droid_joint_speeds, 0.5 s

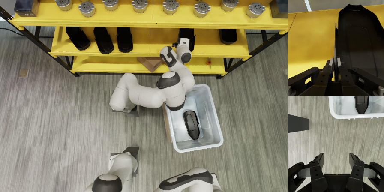R joints -2 -17 -4 -137 -1 120 -145, 444 -294 690, -1 0 -100, 100 10 0, 50. L joints -25 52 61 -132 -26 184 -85, 431 721 537, 5 75 -66, 99 -12 -6, 6. Camera 125 4 1648, 0 23 -97, 100 -2 0

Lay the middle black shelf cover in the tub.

[0.00, 0.00, 0.00, 0.00, 0.00, 0.00, 0.00, 0.41, -0.02, -0.65, -0.01, -0.06, 0.40, -0.15, 0.53, 1.00]
